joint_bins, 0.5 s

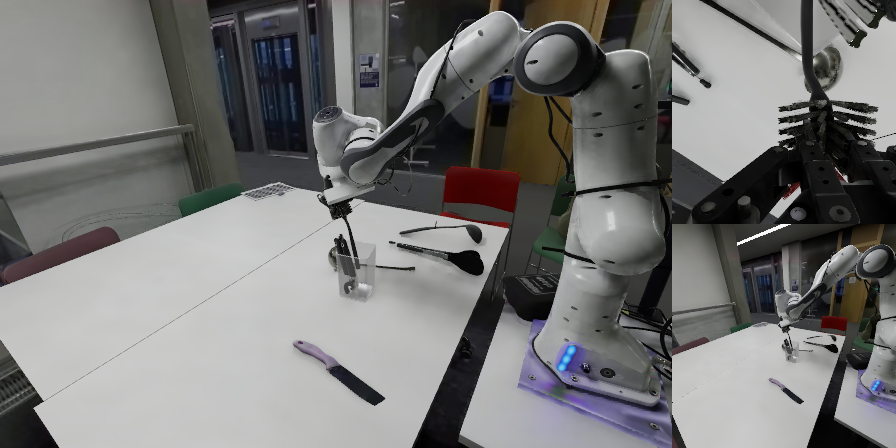R joints 9 13 -5 -113 -32 133 61, 649 -27 274, 22 -40 -89, 61 77 -20, 19. Camera 90 750 657, 54 -73 -41, -81 -58 -5

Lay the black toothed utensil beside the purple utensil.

129 115 133 159 140 86 108 1
